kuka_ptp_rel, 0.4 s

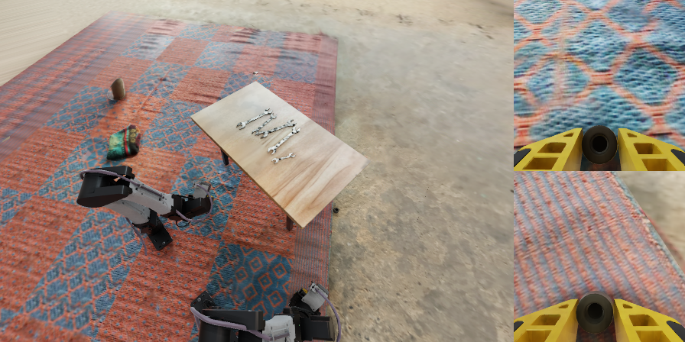R joints -43 100 39 -2 -29 -43, 304 -388 14, 63 9 -77, 13 -99 -1, 23. L joints -31 84 15 6 -42 -51, 254 195 15, 65 39 -66, 51 -86 0, 23. Camera 148 -276 909, 36 40 -84, 75 -67 0

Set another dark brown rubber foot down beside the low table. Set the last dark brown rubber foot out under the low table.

R: PTP_REL {A1 -0.10, A2 -5.68, A3 1.33, A4 -7.66, A5 -0.07, A6 -0.02}
R: GRIP(12.9)
L: PTP_REL {A1 -1.40, A2 -8.22, A3 3.10, A4 -13.04, A5 -0.56, A6 -1.05}
L: GRIP(13.5)
